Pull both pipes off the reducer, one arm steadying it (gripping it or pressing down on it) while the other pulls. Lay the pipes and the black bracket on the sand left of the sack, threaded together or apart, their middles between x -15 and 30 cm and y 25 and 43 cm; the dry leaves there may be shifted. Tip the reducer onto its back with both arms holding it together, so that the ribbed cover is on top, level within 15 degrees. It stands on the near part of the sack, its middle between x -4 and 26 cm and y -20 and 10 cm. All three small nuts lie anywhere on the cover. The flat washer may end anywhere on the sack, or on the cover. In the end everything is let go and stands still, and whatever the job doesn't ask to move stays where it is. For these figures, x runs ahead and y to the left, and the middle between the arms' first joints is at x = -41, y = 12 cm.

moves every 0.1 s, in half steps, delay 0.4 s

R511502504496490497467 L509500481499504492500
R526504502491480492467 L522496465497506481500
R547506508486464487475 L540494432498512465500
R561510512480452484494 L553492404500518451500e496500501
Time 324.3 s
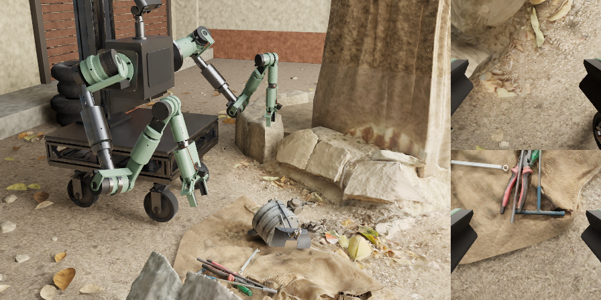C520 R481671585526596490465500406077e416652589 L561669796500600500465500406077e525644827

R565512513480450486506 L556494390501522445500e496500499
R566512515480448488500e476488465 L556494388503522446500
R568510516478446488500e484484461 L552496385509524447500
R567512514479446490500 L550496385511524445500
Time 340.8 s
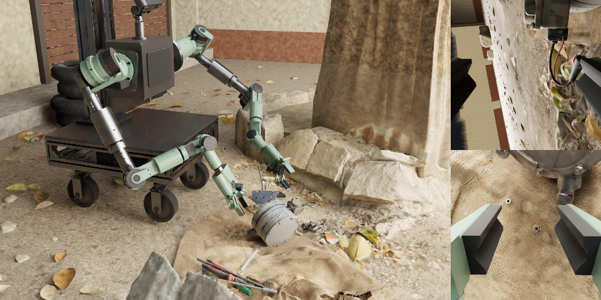C520 R522718657550586495461517410042e420661617 L570691668541531414491595530074e541627809

R498512477498512502500 L491518484502506502500
R499508484498508502500 L493512491
hold
hold
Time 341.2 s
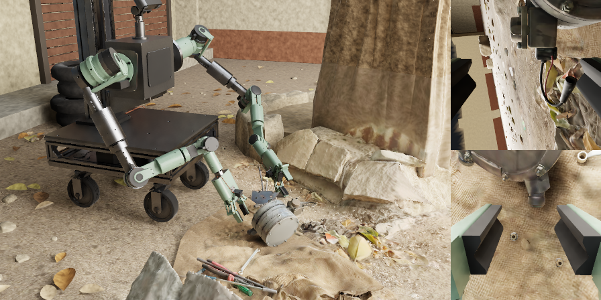C520 R520721652547587487451514414042e421660617 L567696665536533413491594532074e539628806

hold
hold
L507506481498502500500
L512512464496504499500
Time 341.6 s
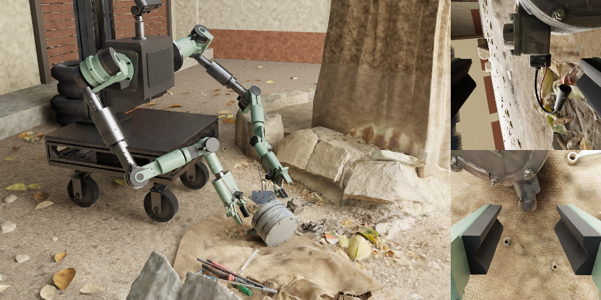C520 R520722649546587484447513416042e421660617 L567698664535533412491594532074e538628802

L517514450498506498500
L516516440498508500500
L516516440
L514516444
L509512457
L501508468
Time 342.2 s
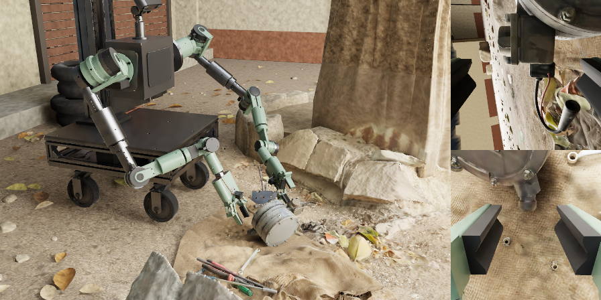C520 R520722650546587484447513416042e421660617 L570702654531532410490595530074e535626791

L499502482500500498463
L501500496500500498463
L500500500500500500472
L498500500500500502481
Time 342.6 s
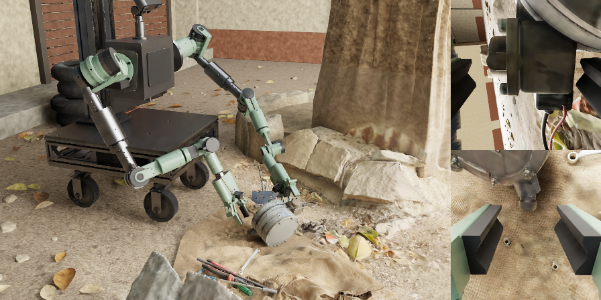C520 R520722650546587484447513416042e421660617 L573705645530531410491595530074e529625776

L500500500500500500481
L500500500500500500481
L502502500499500504490
L508504499499500506490
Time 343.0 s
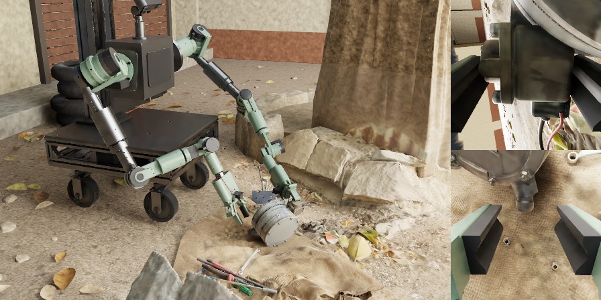C520 R520722650546587484447513416042e421660617 L572705644530531410493595531058e527625774

L509504497501500506490
L507504497501500506490
L508504499501500506490
L506506499501500506490
L504502499
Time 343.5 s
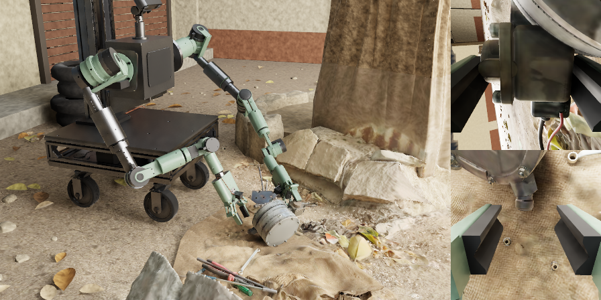C520 R520722650546587484447513416042e421660617 L573706644529533410489595531058e526625773

hold
hold
hold
R510514504498502500500
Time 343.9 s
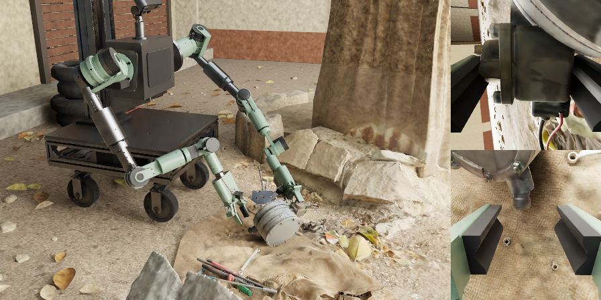C520 R520722650546587484447513416042e421660617 L575707644528534410485594531058e525624771

R508514503e513496498 Le502500500
R511516506500502500500
R520528503500504500500
R514520502e516496503 Le502500502
R514520502498504500500
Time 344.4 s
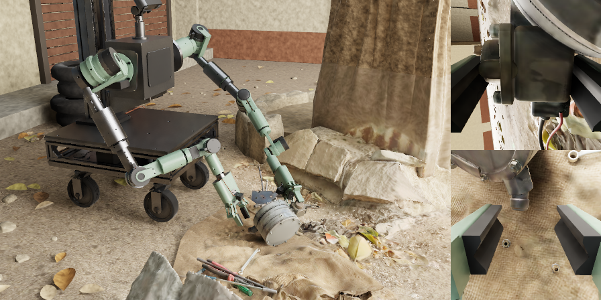C520 R521724650546587483447512416042e423660618 L575707644528534410486594531058e525624770

R518528499
R519530495
R515524494
R513520496
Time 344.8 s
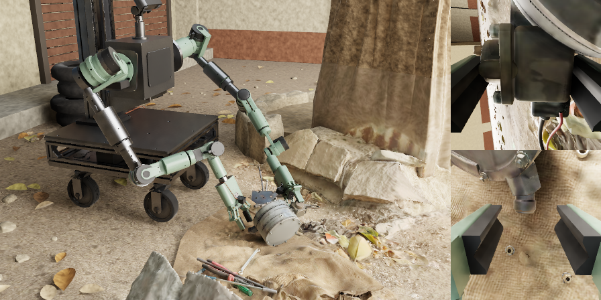C520 R524729650545587481444511418042e426659619 L575707644528534410486594531058e525624770

R506510499500500500460
R502502500500500500460
R500500500500500500469
R500500500500500500481
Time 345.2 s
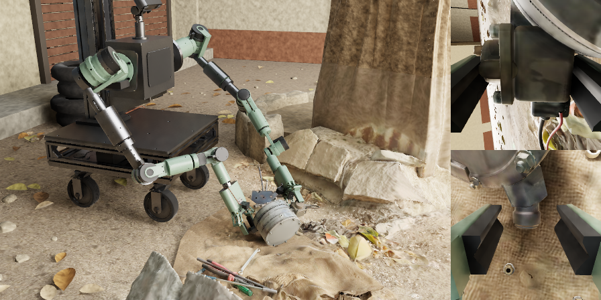C520 R528735649545587481444511418042e428659620 L575707644528534410486594531058e525624770

R500500500500500500481
R500500500500500500481
hold
hold
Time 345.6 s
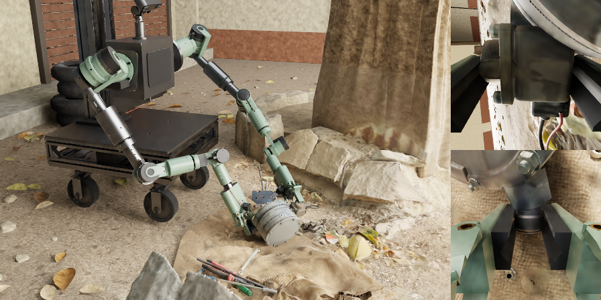C520 R528735649545587481444511418020e428658619 L575707644528534410486594531058e526623772

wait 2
R498488498500494500490 L503496507501494504490
R496476497498490502490 L506492513504490511490
R497474495498490502490 L507490515504490513490
R499472494500488502490 L510488514504488513490
R498464489498484502490 L513486520505482517490
R498456487497480504490 L512488526506478523490
R500462486497478504490 L508496522504480523490
R502482490500488500490 L505504517503486519490
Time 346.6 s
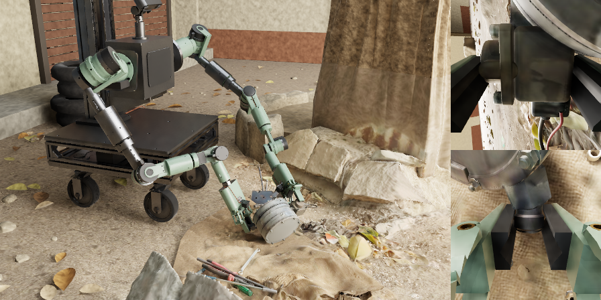C520 R526731649544588484450510414020e428658615 L575706647532541414475591534058e532622778

R502484488500488500490 L510508522503480521490
R503476484500480502490 L510510526506478523490
R505472481502480500490 L513510529508476526490
R509472481504480501490 L510508526506476523490
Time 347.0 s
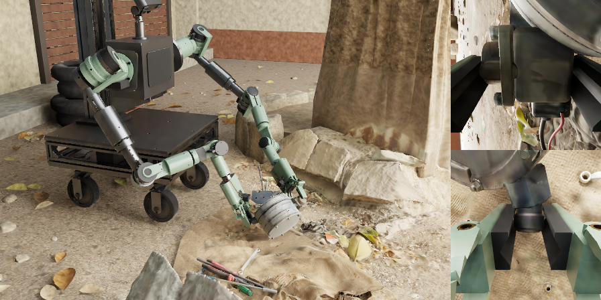C520 R526724647545589490464507407020e429656608 L577706652536549421459585534058e536622784

R510474479504480501490 L504508525506476523490
R514476478504482499490 L502508525506476523490
R516476476506482499490 L500508522506476523490
R518476477506482499490 L496510522506476523490
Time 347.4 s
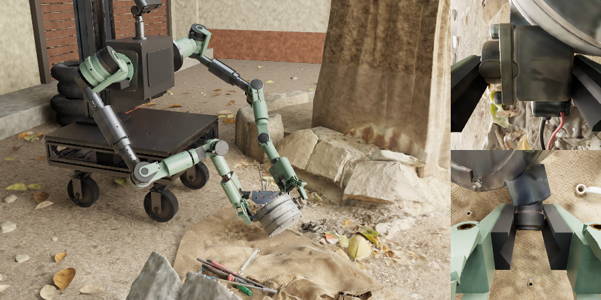C520 R526719645544590498480508402020e429654600 L578709658539560430439574530057e540613781

R519478475508482501490 L495510519506478523490
R521480475510482502490 L493510519506478523490
R522482475510484500490 L493508519506478521490
R524484476510484500490 L489510516506478523490
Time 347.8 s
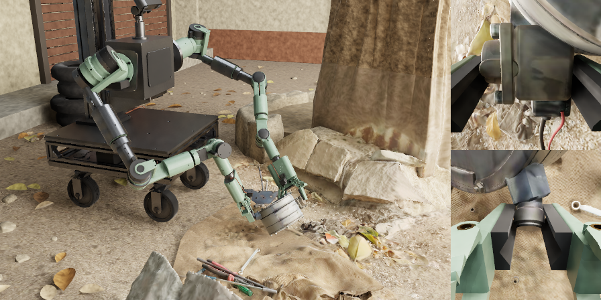C520 R528715641543590509497512401020e430649590 L578712664539571441422560520057e542603774

R526486476510484500490 L487510516508480524490
R529488475512484500490 L485510514506480521490
R528488476514484502490 L484508511506478521490e479476466
R530494477514486502490 L482512513506478523490e480488472
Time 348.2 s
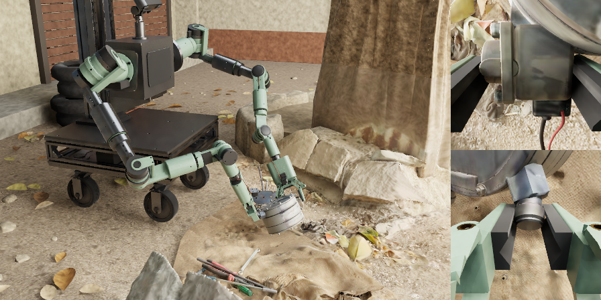C520 R532711637539589523513519403020e432645583 L575716669535581452410543506057e541594767

R532494477514486502490 L480514513506476523490
R534502479516488503490 L478520510506478523490
R536510482516488503490 L476532510506478523490
R536518482517488505490 L476538512506478523490
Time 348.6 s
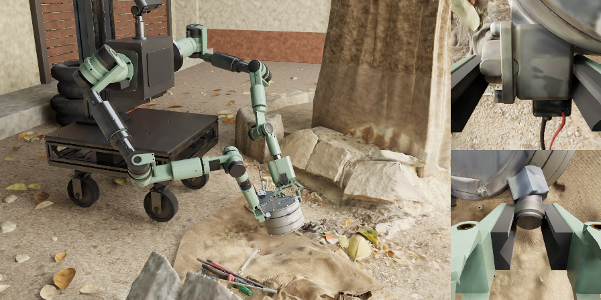C520 R537710633534587536528528408020e436641580 L572719673528588462404526491057e537590759

R536518482517488505490 L472538509506478523490
R528510489513494504490 L479526506505486517490
R521504494510500504490 L485516504502492511490
R519504495508500501490 L487514502503496507490
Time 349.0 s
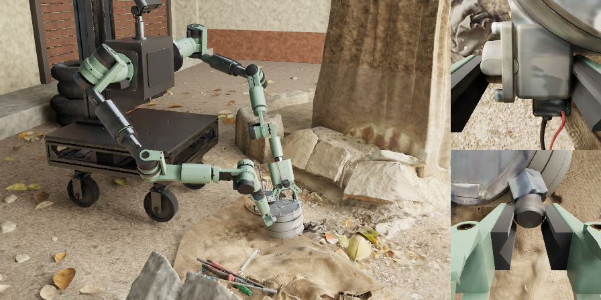C520 R543713629526583550538539416021e444637582 L568724675518594470404510474057e533596758

R519504495506498501490 L489512502503496507490
R513500498504500501514 L491508503501498504519
R508496499502502500515 L498504500500502500519
R504498499500502500514 L500500498500504498517
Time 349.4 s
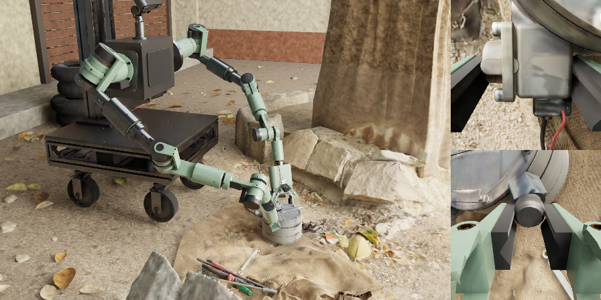C520 R547716627521579557542545421020e454633588 L565728676512596474407502464057e528604757

R500500500500500500506 L500500500500504498506
hold
hold
hold
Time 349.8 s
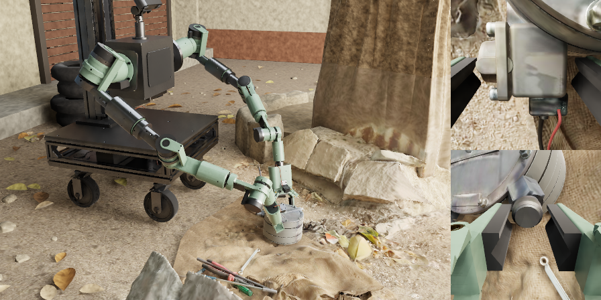C520 R550715626522578558541547422032e458630590 L564728676510596475407500463074e525606756

R494480485 L497476508
R489460472 L495454517
R477456480508502499540 L490428525485502514500
R466454496518506501540 L492406525469498525500e618432630
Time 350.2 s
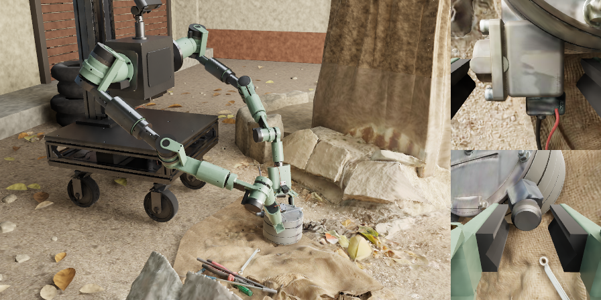C520 R550715626522578558541547422033e457630588 L564729676510596475407500464074e529603758

R463454502520506501533 L476404532465496528500e601458653
R464456500520504501514 L477408541465496528500
R463456502522504502500 L460410544466496531500
R463454504520506501500 L453410547466494531500
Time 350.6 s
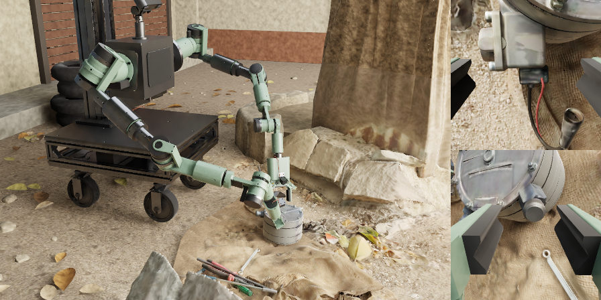C520 R546705623523574563540552424061e452631583 L560715680500594465408487464074e543592772

R478476500510504502500 L477450528481496517500
R494498497 L498492512
hold
hold
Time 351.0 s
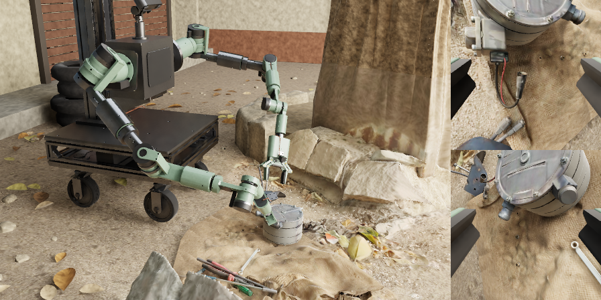C520 R539695624525564573536564432074e444634578 L551694688482579441415458470074e557588799

hold
hold
R488510508494500499460 L499496520
R479520517488500498460 L500494536
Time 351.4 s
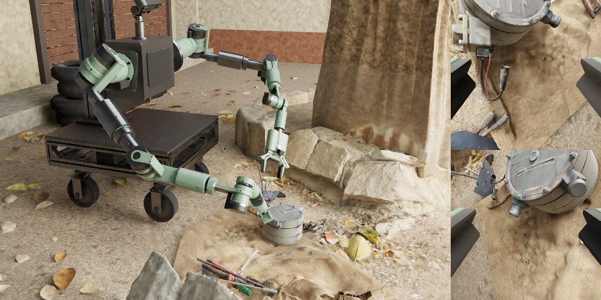C520 R537694624525563574535565433074e440635576 L551693689481577440416455470074e559589808

R456540533474500498460 L501488567
R437560546462502496471 L499484591
R425570556456502495490 L500484585
R419578559454502494500 L506486572
R418576563452500494500 L504490549e496500556
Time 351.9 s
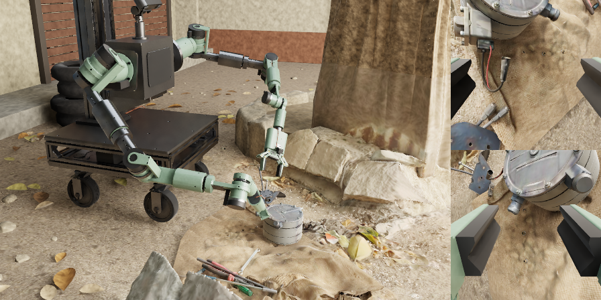C520 R534698628527570566536557426027e434639576 L550692697480577439416455470074e560587815

R421578559450502493500e478530533 L502494533e496506538
R436570556454500494500e493534550 L499498516
R445570549458500495500
R476562532476500496500
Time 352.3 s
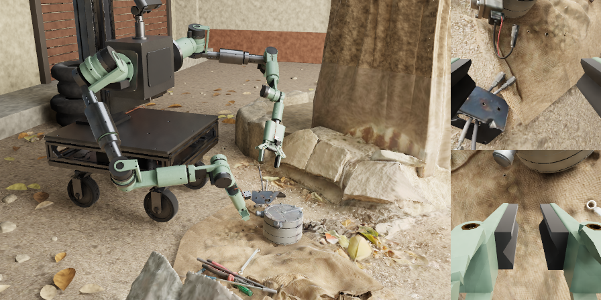C520 R516714640531587538534527410017e422646578 L551689712481577439416455470074e561583828

R500558522
R511542508
R509524508
R504512503
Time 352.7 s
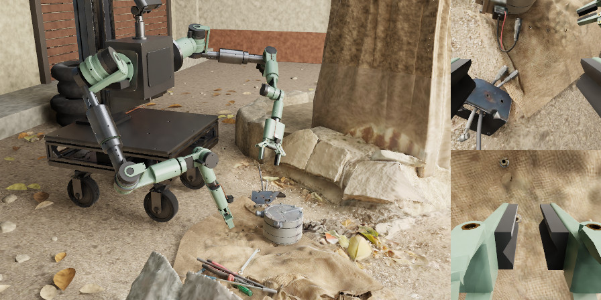C520 R505730651534593513534501406017e420652588 L550688714481577440416455470074e560583832

hold
hold
hold
R502502500
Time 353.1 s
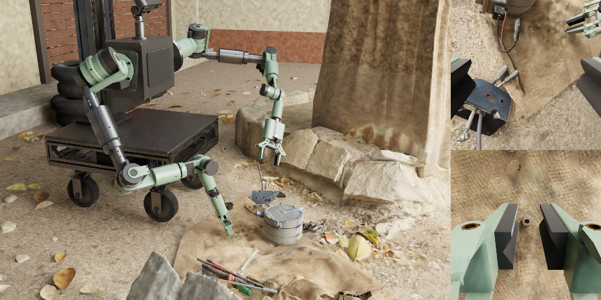C520 R506736651534593512534500406017e419654591 L550688714481577440416455470074e560583832

R504502503
R503502505
R502502502
R502502500
R502504500
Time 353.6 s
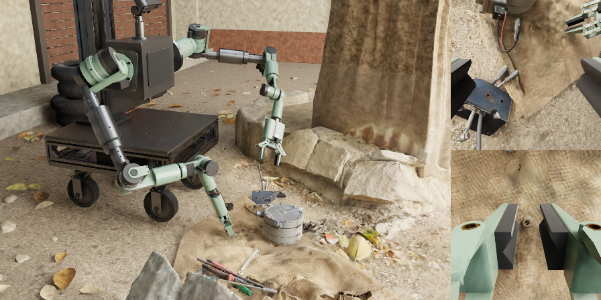C520 R506736651534593512534500406017e419654592 L550688714481577440416455470074e560583832

R502506500
R502506500
R502504502
R502504502
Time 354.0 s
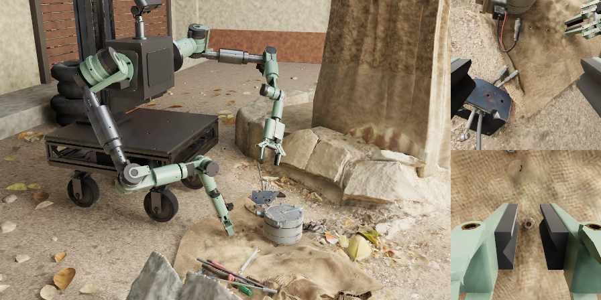C520 R507737652534593512534500406017e420654592 L550688714481577440416455470074e560583832

R502504500
R502504500
R504504501
R502504500
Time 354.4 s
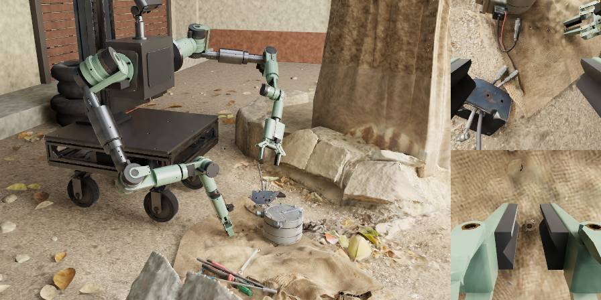C520 R507738652534593512534500406017e420655593 L550688714481577440416455470074e560583832

R502506500
R502506500
R500500500
R500500500500500500500
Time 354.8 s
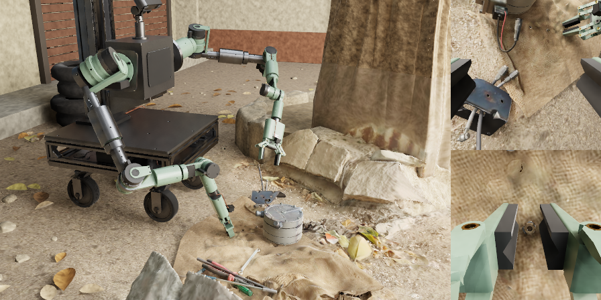C520 R508739652534593512534500406017e420655593 L550688714481577440416455470074e560583832

R494498499
hold
R500502500500500500490
R500502500500500500490
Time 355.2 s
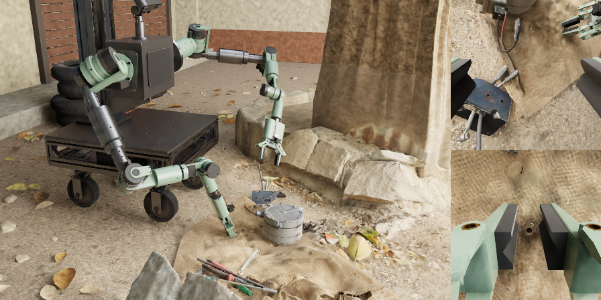C520 R508739652534593512535500406017e420655593 L550688714481577440416455470074e560583832

R500502500500500500494
hold
R492480497
R487460494
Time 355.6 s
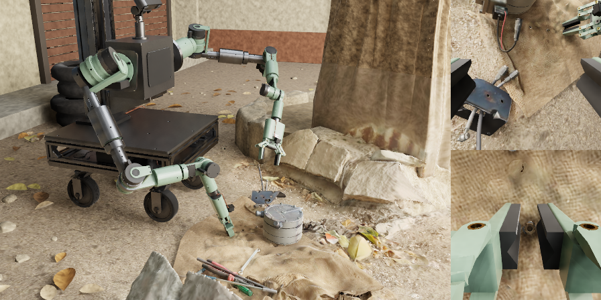C520 R507739652533593512535500406008e420655593 L550688714481577440416455470074e560583832

R492474497
R498496498
R500500500
hold
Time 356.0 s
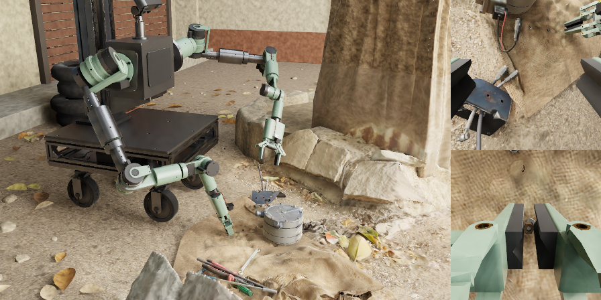C520 R506734652533593512536499407008e420654592 L550688714481577440416455470074e560583832

hold
R511490496
R523476496
R546452492500500502500
R567430485
R584416484500500502500
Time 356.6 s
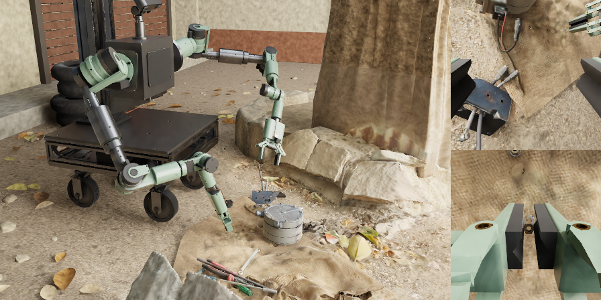C520 R505733651533594512535500406008e422653591 L550688714481577440416455470074e560583832

R590410483497500504500
R602420483
R612434487500500502500
R616458487499500504500
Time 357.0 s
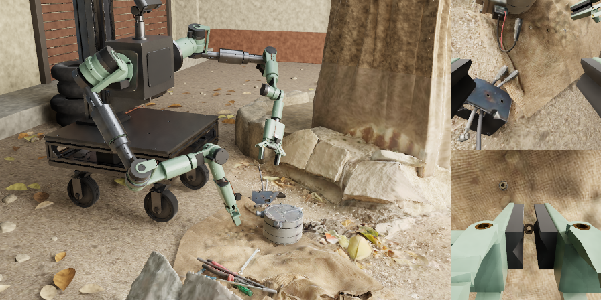C520 R518720648531594512535500406008e433648591 L550688714481577440416455470074e560583832

R622476488
R609488492500502502500
R594494496500500502500
R567512497
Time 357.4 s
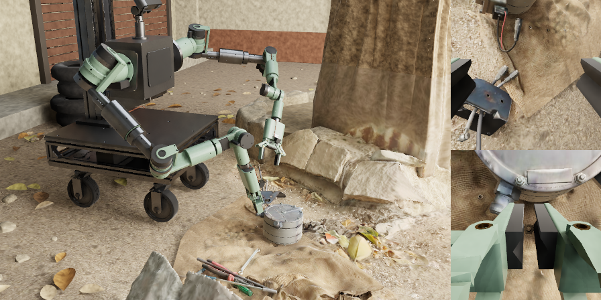C520 R542707644528595510535500406008e452638596 L550688714481577440416455470074e560583832

R545526500500502502500
R522526502
R508522503
R500514502500500500510e495510515
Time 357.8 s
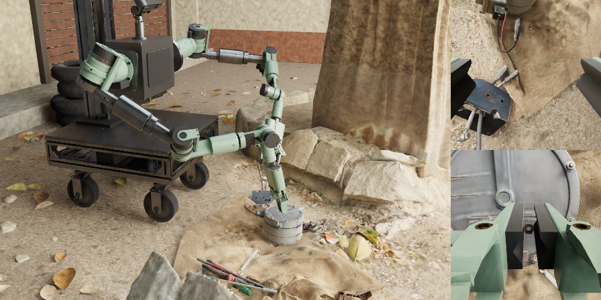C520 R562706643528596510535500406008e466629605 L550688714481577440416455470074e560583832

R500502500500500500510e496508511
R500500500500500500508
hold
hold
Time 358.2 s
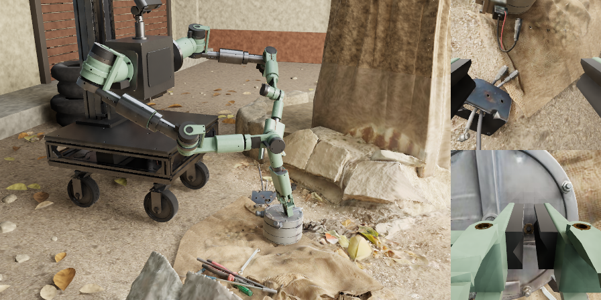C520 R565711643527596510534500406009e469627610 L550688714481577440416455470074e560583832

hold
hold
R498480502
R496460501
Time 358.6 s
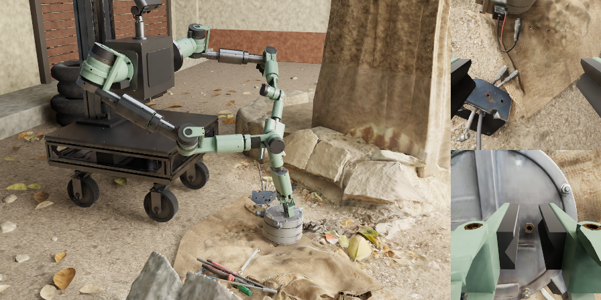C520 R565711643527596510534500406016e469628610 L550688714481577440416455470074e560583832

R451464516500490498500
R406474528502480498500
R378490536502476498500
R368502536501476496500e412562456
R365506540502474498500e413554461
R362508537502474498500
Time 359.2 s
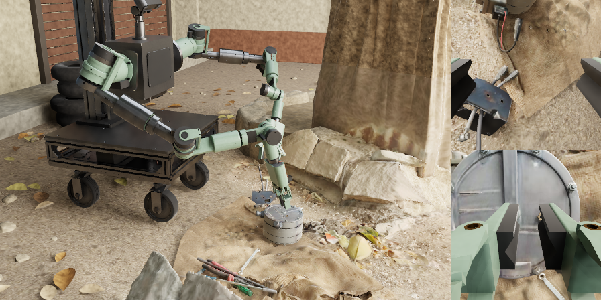C520 R555703647527595513542500409016e463632605 L550688714481577440416455470074e560583832

R391542534503470496500
R420582527503466496500
R472604511502472498500
R514614500502478498500
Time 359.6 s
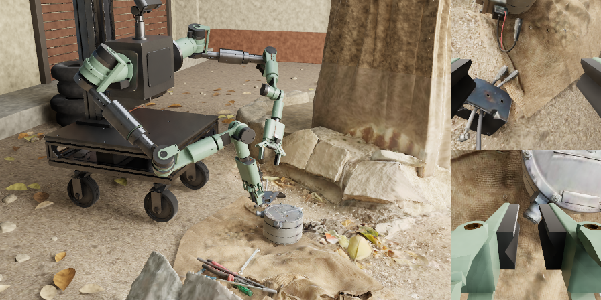C520 R527703656527594520559500419016e446643596 L550688714481577440416455470074e560583832

R521596506502490498500
R518574515
R512550512
R507530509
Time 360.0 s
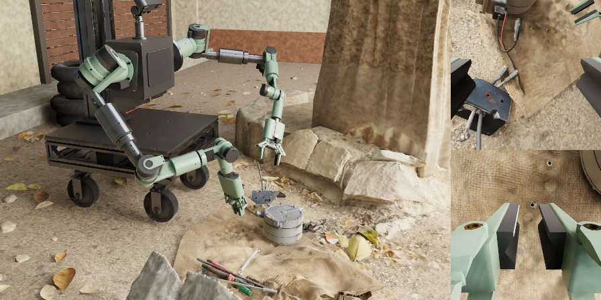C520 R519724658523594526575500434016e436649594 L550688714481577440416455470074e560583832

R503514507
hold
hold
hold
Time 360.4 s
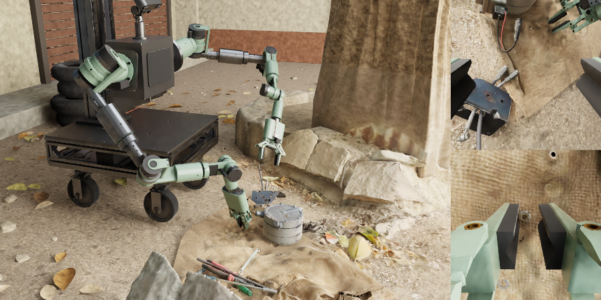C520 R522736661524593528576500435016e436650598 L550688714481577440416455470074e560583832

hold
R499502504
R499502504
R501500504
R501500504
R500502502
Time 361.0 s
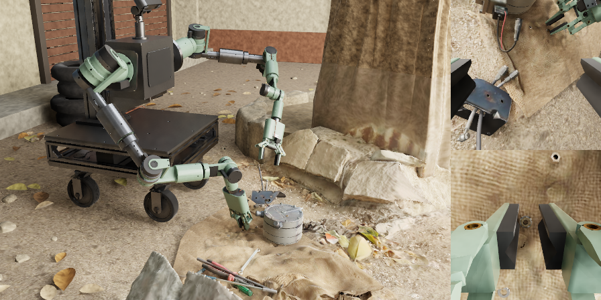C520 R522736661524593528576500435016e436650599 L550688714481577440416455470074e560583832

R500504500
R500506500
R502506502
R502504502
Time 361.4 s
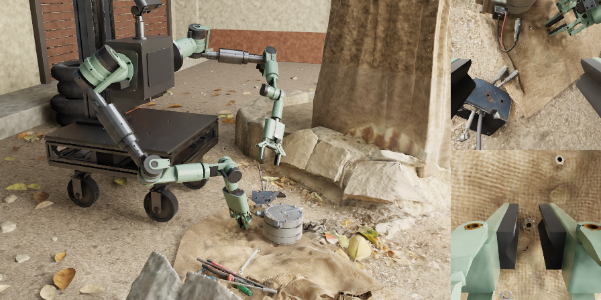C520 R522737662524593528576500435016e436651599 L550688714481577440416455470074e560583832

R502502500
R502504500
R502504502
R500504502
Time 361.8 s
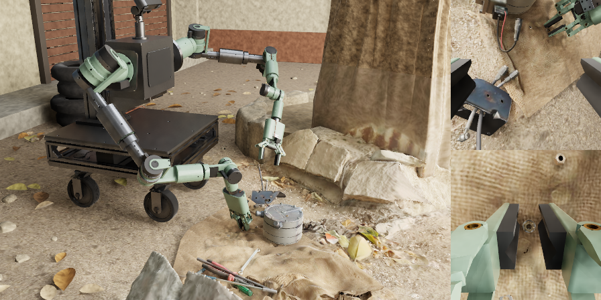C520 R522738662523593528576500435016e436651600 L550688714481577440416455470074e560583832

R500504502
R500500500
R500500500
hold
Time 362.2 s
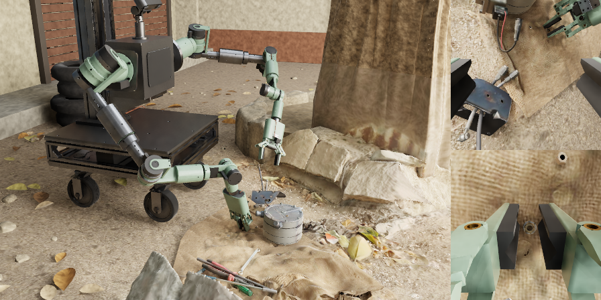C520 R522739663524593528576500435016e437651600 L550688714481577440416455470074e560583832

hold
R500502500500500500491
R500502500500500500491
R500502500500500500494
R500500500500500500505
